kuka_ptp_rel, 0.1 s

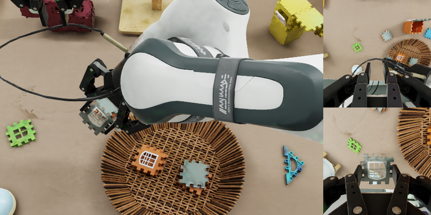R joints -4 12 50 -121 33 146 51, 395 130 138, -8 56 -82, -53 -72 -44, 54. L joints -11 -8 -14 -104 -2 95 -24, 470 182 313, -1 1 -100, 2 -100 -1, 28. Camera -7 2 867, 50 2 -86, 4 -100 0

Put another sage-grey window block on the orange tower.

R: PTP_REL {A1 -1.32, A2 -1.55, A3 0.00, A4 -1.21, A5 9.86, A6 -1.75, A7 -4.37}
R: GRIP(14.0)
L: PTP_REL {A1 -0.68, A2 -0.41, A3 -0.93, A4 -0.37, A5 -0.13, A6 0.13, A7 -1.63}
L: GRIP(28.2)
